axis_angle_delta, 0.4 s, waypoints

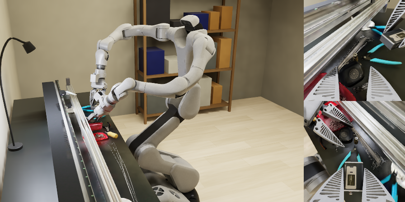R 303 -199 71, 26 27 -93, 71 -71 0, 55. L 383 -67 28, 34 -61 -71, -91 -42 -8, 88. Base. Camera 882 1705 818, -43 -83 -34, -89 46 0

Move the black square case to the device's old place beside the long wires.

right gripper: 1.4
left position: 0.2 0.3 -0.5; rotation: 0.48 -0.16 0.86 0.7; gripper: 3.2
base: 0.0 0.0 0.0
